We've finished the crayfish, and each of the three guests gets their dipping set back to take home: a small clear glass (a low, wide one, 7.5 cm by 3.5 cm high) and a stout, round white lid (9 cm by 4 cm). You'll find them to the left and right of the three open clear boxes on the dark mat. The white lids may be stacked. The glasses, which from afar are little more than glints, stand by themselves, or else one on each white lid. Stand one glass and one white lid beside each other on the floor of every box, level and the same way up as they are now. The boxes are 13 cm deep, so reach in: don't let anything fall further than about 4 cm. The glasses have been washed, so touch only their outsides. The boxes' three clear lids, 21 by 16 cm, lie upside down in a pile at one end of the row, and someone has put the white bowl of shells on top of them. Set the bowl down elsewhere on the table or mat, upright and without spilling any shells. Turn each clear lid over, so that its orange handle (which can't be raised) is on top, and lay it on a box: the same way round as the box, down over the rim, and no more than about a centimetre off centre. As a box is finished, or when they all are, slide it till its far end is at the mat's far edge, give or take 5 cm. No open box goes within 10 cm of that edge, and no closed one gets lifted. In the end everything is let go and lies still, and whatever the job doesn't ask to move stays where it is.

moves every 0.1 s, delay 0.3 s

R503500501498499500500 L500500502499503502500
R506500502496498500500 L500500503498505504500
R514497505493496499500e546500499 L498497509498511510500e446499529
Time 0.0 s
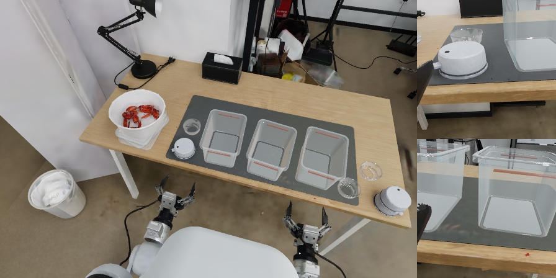C554 R577702330526500597596492474102e539702170 L473707358526508596596506474102e424699199

R519497507490495499500e562500501 L500496512496516514500e430498543
R524494509487493498500 L499494516496520518500
R527494510485492499500 L499493518495523519500
R532491510485493498500 L495492521495523521500
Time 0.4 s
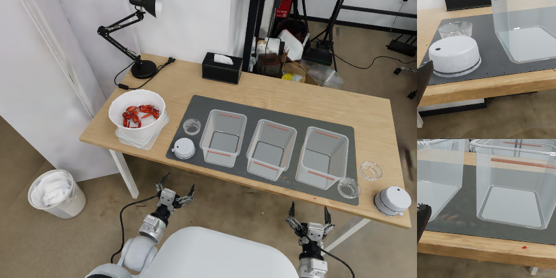C554 R581704331521509597597492479102e549702170 L473708360536516592591513462102e411699207

R532493511485493498500 L494493522495523521500
R532494511485492498500e579479526 L495494522496523520500
R534496511485492499500e608434516 L494495523496523520500
R535498510484493498500 L494497522497524519500e464442581
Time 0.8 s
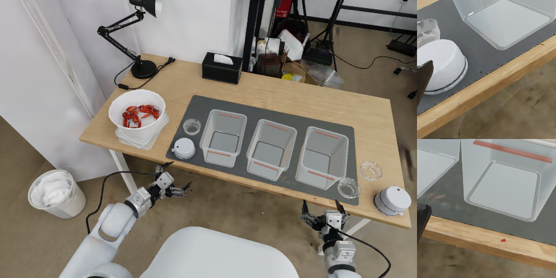C554 R590705334510532594599488494102e574701177 L475707365558537572566530431102e386694234

R535502508482493497500 L494497523498524518500e477441575
R534502509482493498500e563407530 L493500522499522517500
R536501509483493497500e547411535 L494497522500521515500
R536502509483492498500 L496496521500523515500
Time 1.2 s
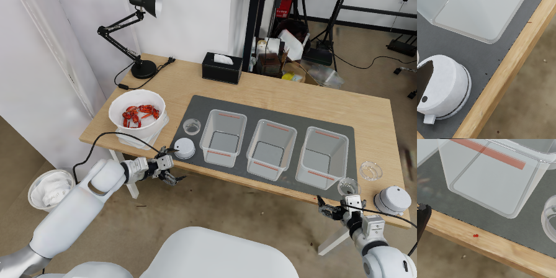C554 R601703338498553585599490509102e610677187 L474706371567558546527538412102e370677266

R536502509483493499500 L498494523500524514500
R539501509483494498500 L499493524500524514500
R538502508482493497500 L499493525501524516500
R535504506484494498500 L499493524503523516500e524456553
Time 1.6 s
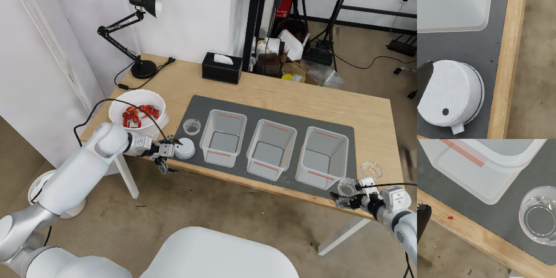C554 R612703341488572568597493524102e629640202 L472707377563575521485538409102e374668291

R531503507486495499500e485449559 L498494523504523516500e515431546
R522502506491497499500e485463545 L492497522505522518500
R519501503494499497500 L492497523506522519500
R510504498497500499500 L495496521507523519500e531439530
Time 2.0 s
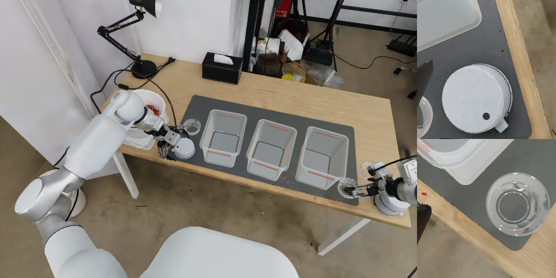C554 R624703344482586548593500536102e629608224 L473706384550587502446533423102e386660313

R504501500 L493496523507524520500
Re494489508 L493496521507523518500
R501501499e492487510 L494497519507521517500
R504500498 L494498514505514512500e523472509
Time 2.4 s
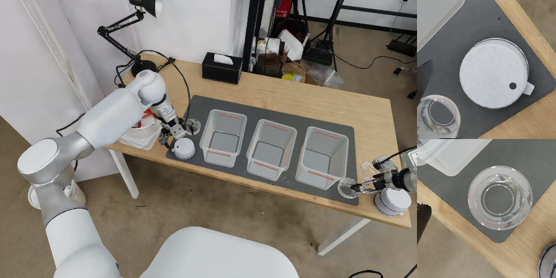C554 R629703346482589541592500538102e625599236 L471705391525597497416520450102e396636327

R503501499 L497498509502509507500e517478505
L495499505501503504500
Re496493506 L498499502
Re496494505
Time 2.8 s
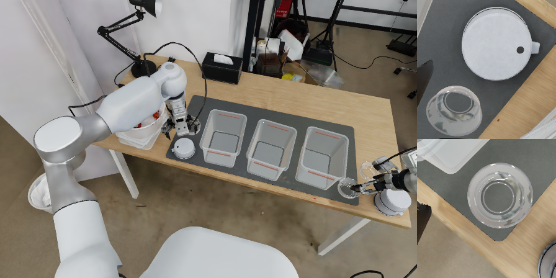C554 R629704345483589541592501538102e624597238 L470704398506600501403506475102e408623333

hold
hold
hold
hold
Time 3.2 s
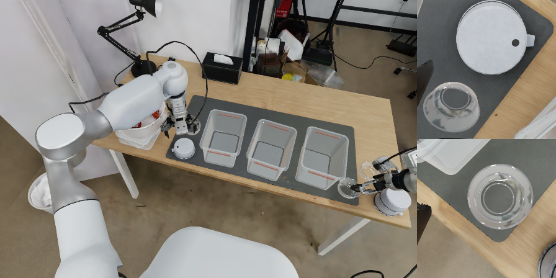C554 R629704345482589541592501538102e623596238 L469704398503600501403504476102e409621333

hold
hold
hold
R499504501 L501505500
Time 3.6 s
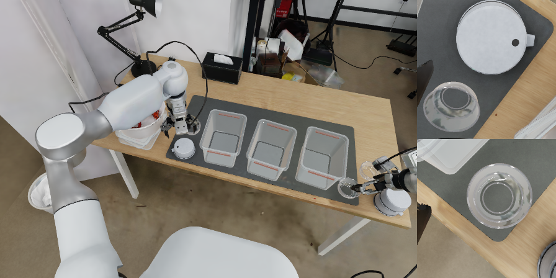C554 R629704345482589541593501538102e623596239 L469704398503600501403504477102e409621333

R499509502 L501510501
R499522505 L502522500
R499531508e500509522 L502532500e507497503
R498537507e501513524 L501537499e509497503
R499538506 L497535500
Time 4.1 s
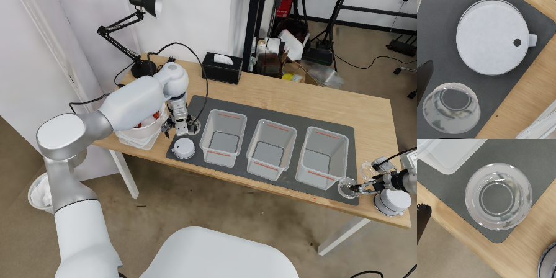C554 R629706346483589542593500538102e623596240 L469707399503600502403504477102e410622333

R498531505 L499527500
R498523504 L500522499
R498513503 L500512500500500500460
R498508502 L500507500500500500460e505494501
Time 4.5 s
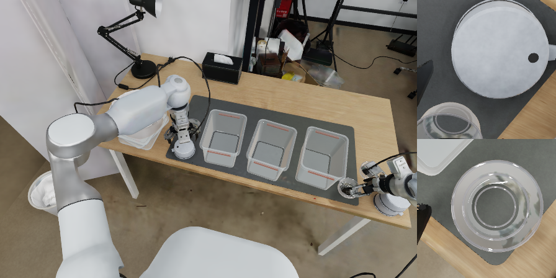C554 R629720349483589542593500538102e624601248 L470720399503600502403504477102e412622335

R499504502499500501460 L500503500500500500460e504493501
R499502501499500501460 L499502500500500500460
R499501500500500500460 L499502499499500500460
R498501499500500500460 L499502499499500500460
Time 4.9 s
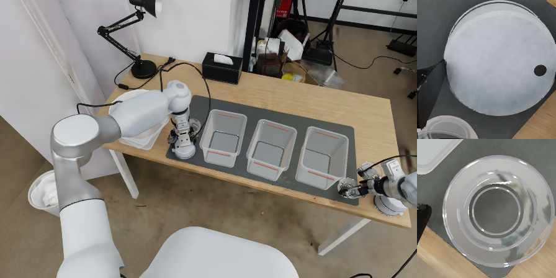C554 R629725350483589541593501538097e624604251 L470724399503600502403504477082e413623335

R498501499500500500460 L499502499
R498501499500500500460 L500502499
R498500499 L500500499
L500499499
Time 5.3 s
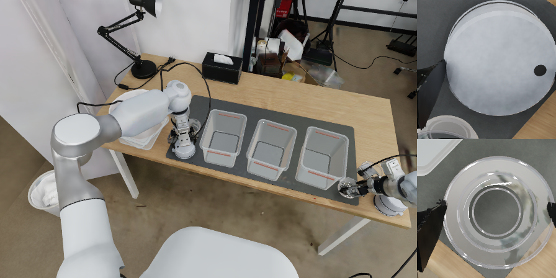C554 R629725351483590541593501538079e624604252 L470724399503600502403504477082e414623335

R500490499 L501487499
R500479500 L503475499
R501460502 L509455501e503473496
R500448501 L513443501e506467495
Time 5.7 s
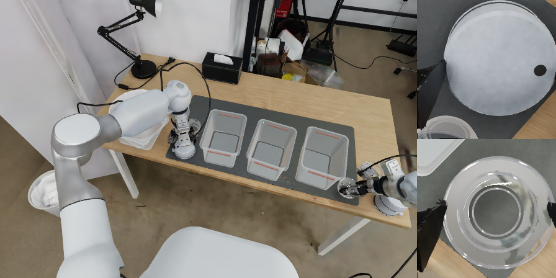C554 R628725350483590541593501538079e624603251 L470724399503600501403503476082e414622335

R501438503 L516437502
R501436503 L518438501
R495445511 L528447500502499500490
R490455519501501499490 L536456499e528470497
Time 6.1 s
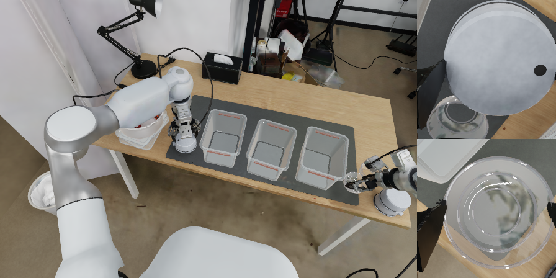C554 R628709350482590540593502538079e622597246 L473707398503600500403503476082e416613334

R478472532501502500490 L548474495501499499490e538474500
R471483543501503500490e477484536 L552485497
R465495546500503500490e473486546 L551494495501498500490
R466499548500503498490 L548497494
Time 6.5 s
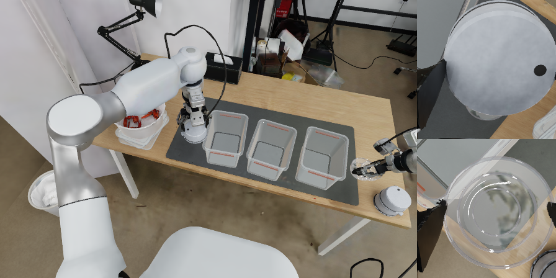C554 R625689355483590541593501536079e617589246 L486689396503600500403503476082e425604333

R468500544500503499490 L533498496e531492499
R469499541500502500490 L521498498e524490497
R481498529e473494530 L505496503
R489499518501501499490e474490523 L502496503
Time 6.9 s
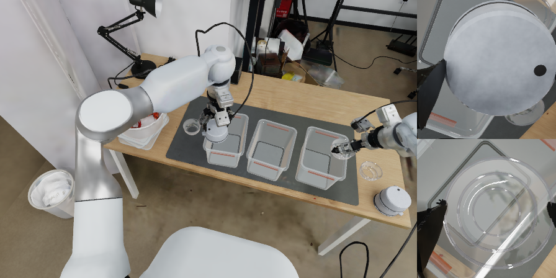C554 R610687374485590542595502532079e608584261 L506687393504600501404504474082e439600335

R501499507 L501497501
R503498502 L502497501e504495498
R503497502 L502497500e504495498
R502497502 L501497501
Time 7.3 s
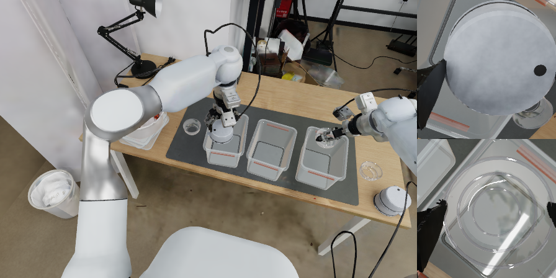C554 R602687384485589542595502530079e600583272 L509687393503600502404503473082e444598334

R502498502
R501498501
R501498501
hold
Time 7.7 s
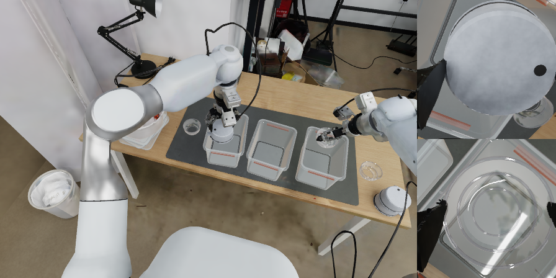C554 R602687384486589542596501530079e599583273 L509686393503600502404504474082e445597333

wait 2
R501505502 L503502500500498500490
R501510503 L506503500500497500490
R502525505e493508516 L509515499500497501490
R503536507e493514522 L509525498499496501490
R506547505 L505540496
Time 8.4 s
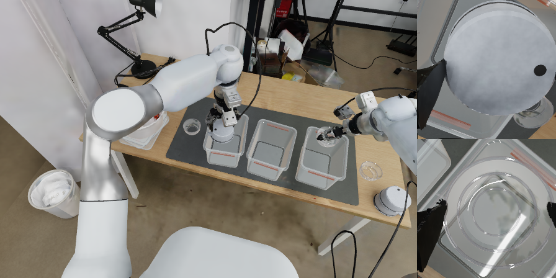C554 R603687385486589543596501529079e599584274 L510686393503600502404504472082e445597333

R506551506 L501548497e503514506
R502550505 L498552495e501517507
R500546504 L497550495
R499538502 L498544495
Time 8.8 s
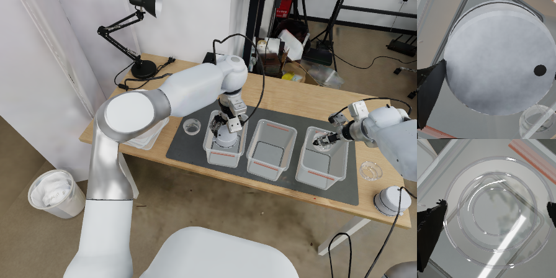C554 R605701388486589543596500529079e598590280 L514697393504600502405504468082e448601335

R499533500 L498539496
R498522500 L499528498
R498515499 L499521498e497516505
R498507501500500500514 L499512501501500500514e494512504
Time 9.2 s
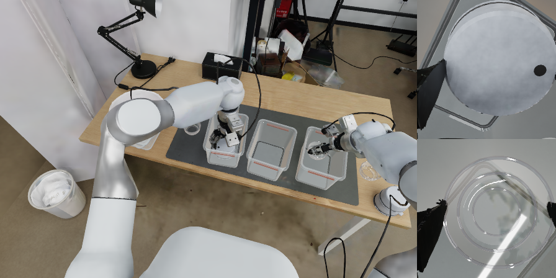C554 R605718389486589543596500529079e599599287 L513716392503600502405503468082e449608338

R499504500499500500506 L501507499500499499507
R498501500 L501502498500500499506
R498501500 L500502498
R498494499 L499497499
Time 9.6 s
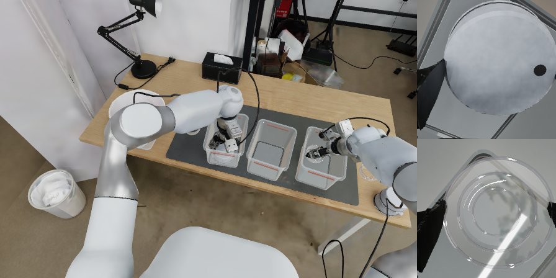C554 R605723389487590543596500529083e599602288 L513723392503600502405503468086e449613339

R498487499 L500492500
R499469500 L500477500
R500457499 L500466500
R503446499501501500500 L501451502e493483495
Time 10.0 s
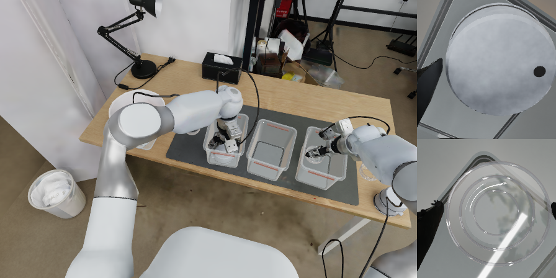C554 R605722390487590542596501529085e599601288 L513723391503600502405504468089e448613339

R504443497 L500442501e493480493
R516453491500505500500 L494446508503503500500
R527464486500509500500 L485455516506505500500
R543483477499514500517 L469474525510509501506
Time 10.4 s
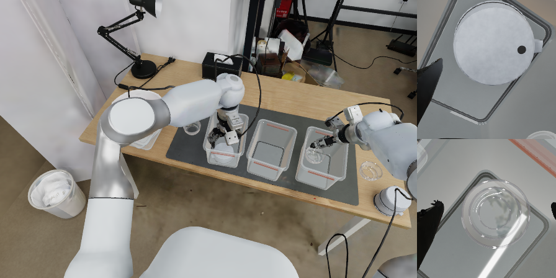C554 R605703389486590542596501529085e598592283 L512708391502600501405503468089e446607337

R552494473500518500517e505488482 L458487532514514502506
R556503469499519500512e506492484 L451497533515515502500
R557506467499518500500 L450500534516516502500
R555514469499518500500 L455511530514515502500
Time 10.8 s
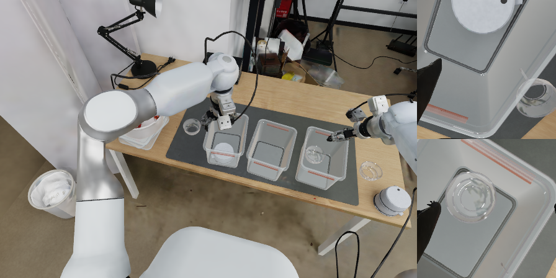C554 R618690384493589545599501513094e600585274 L504692400503599514402506480092e438599334

R552521470499518500500e511506493 L461520525511513502500
R543527474499515501500e508509500 L471532517508510501500
R539531475499513500500 L478538511505507501500e479523502
R527524483499509500500 L489533503502504501500
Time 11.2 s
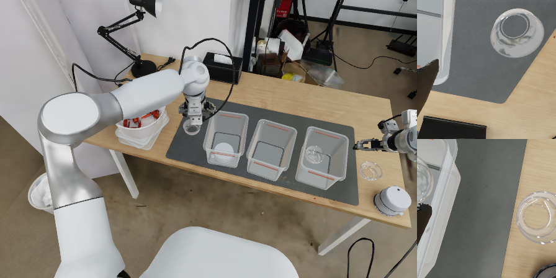C554 R641693374505589545599501486101e604585268 L484693416506593536400505503094e421599330

R516515489499505500500 L496523500
R507506496 L500510500
R503503497e497500505 L499504500
R501502498e496499505
